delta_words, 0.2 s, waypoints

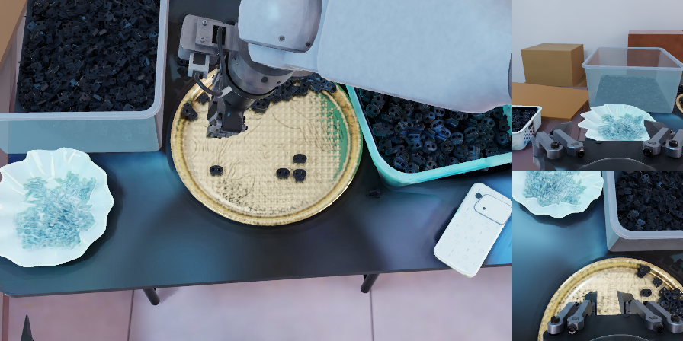R -64 787 439, -32 94 12, 3 -12 99, 26. L -318 771 160, -12 25 96, 99 -2 13, 90. Camera 915, 0 90 43, 100 0 0

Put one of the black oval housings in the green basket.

R right 18 down 76 near 10 tipnear 8 tipright 2 open 1
